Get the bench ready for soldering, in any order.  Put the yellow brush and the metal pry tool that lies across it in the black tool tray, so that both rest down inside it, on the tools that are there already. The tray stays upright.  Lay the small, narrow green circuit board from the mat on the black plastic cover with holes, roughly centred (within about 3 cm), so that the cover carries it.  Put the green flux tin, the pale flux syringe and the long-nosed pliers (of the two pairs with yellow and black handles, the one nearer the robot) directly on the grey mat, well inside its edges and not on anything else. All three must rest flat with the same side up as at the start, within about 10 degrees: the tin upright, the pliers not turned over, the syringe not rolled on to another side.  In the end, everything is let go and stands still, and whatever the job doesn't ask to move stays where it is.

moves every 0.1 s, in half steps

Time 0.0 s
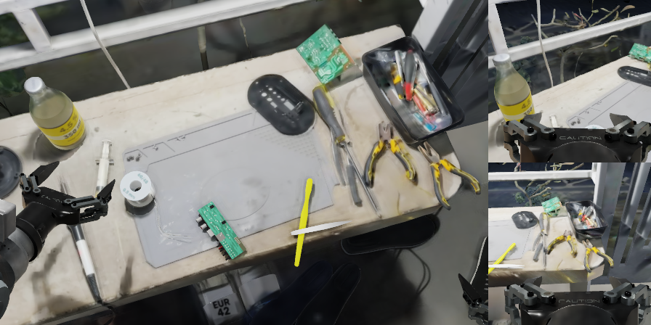C568 R596703291483559579598499522102e576669150 L437702330525558577595500469101e391655185

R489506504492504501460
R480510511486508500460
R446516529472508495460e807318520
R418530539456508495460e930256630
R382572528435490487469e955226781
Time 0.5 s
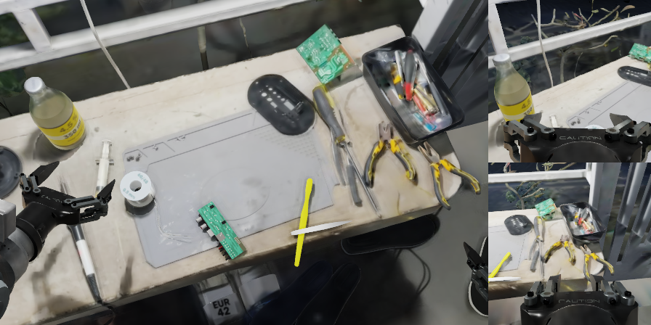C568 R591699301487563577599501517040e601660156 L437702330525558577595500469101e391655185

R350606521418476480483e912194938
R356628500414456467495e803276935
R423646473416446445500e694286908
R508642465429440427500e615252873
R582630461442456425500e580252790
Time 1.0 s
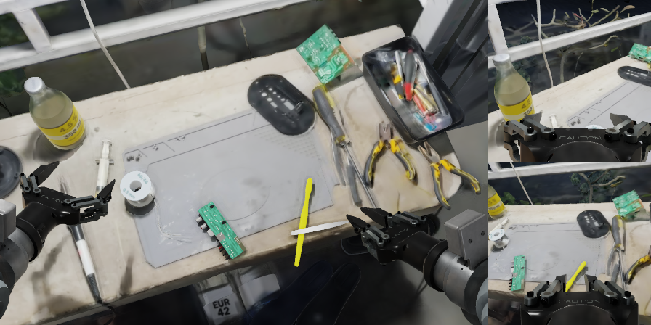C568 R542702311455570556586516549029e641648204 L437702330525558577595500469101e391655185

R628632473450450414500e553218775
R660632489459442410500e528206752
R675626508468432411500e504208736
R685616523476424413500e485216717
R686604542486416416500e463228705
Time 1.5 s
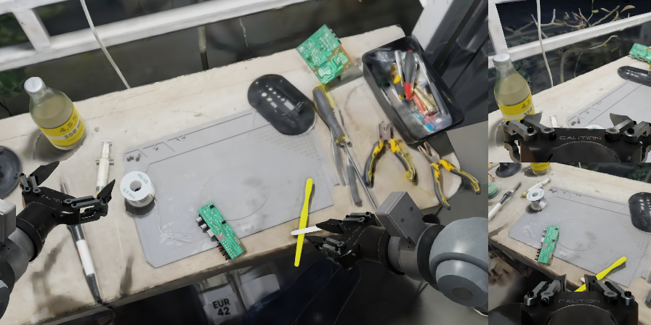C568 R528713305450581531564510576029e643632239 L437702330525558577595500469101e391655185

R677588555493410424500e443242691
R665572565498406431500e423264676
R648554570502406440500e411298653
R614534570504414452500e406348624
R554512562504438474500e421424584
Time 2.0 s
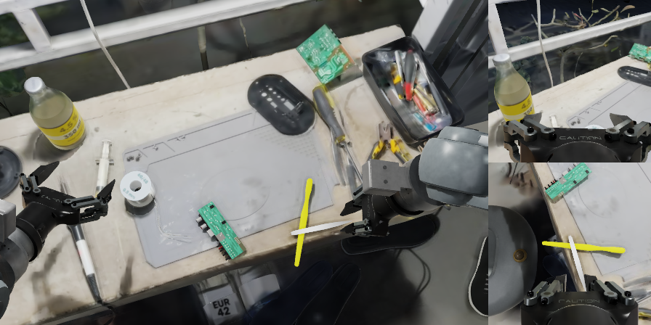C568 R543725313469595502501498600029e628600271 L437702330525558577595500469101e391655185

R496512526500448490500
R489510516499462494500
R491506515501476496500
R500504510500490498500
hold
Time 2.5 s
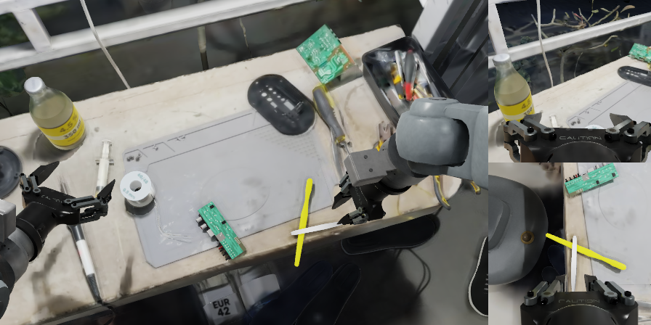C568 R542726316473596494476499597029e618597280 L437702330525558577595500469101e391655185

hold
hold
hold
R490510496
R479516492500502500500
R467538488500506500500
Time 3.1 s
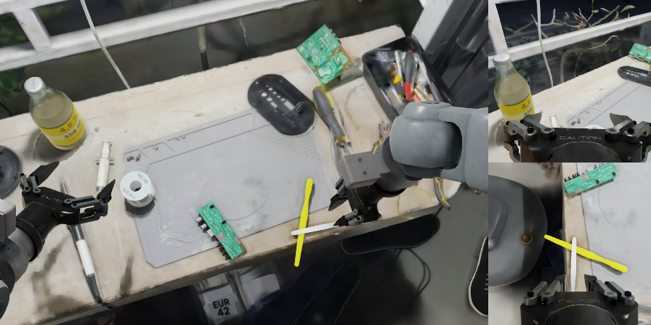C568 R540728315473596494476499597029e617598281 L437702330525558577595500469101e391655185

R460556485500508502500
R474556485
R491546494
R497532504
R500522502
